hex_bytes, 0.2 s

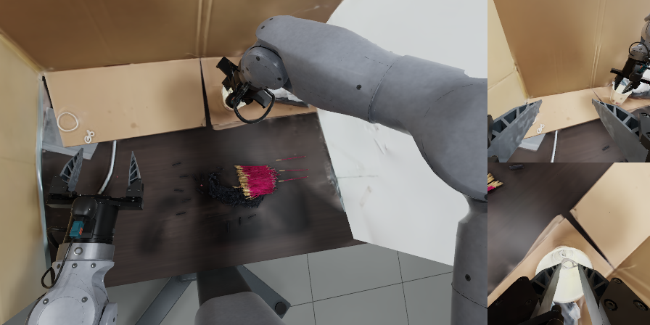R 108 637 251, -14 98 10, -81 -17 56, 26. L -142 517 65, 3 29 96, 100 1 -3, 83. Camera 713, 21 97 11, 98 -21 0

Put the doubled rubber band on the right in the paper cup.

809804808800800800FFF800800800800800800000
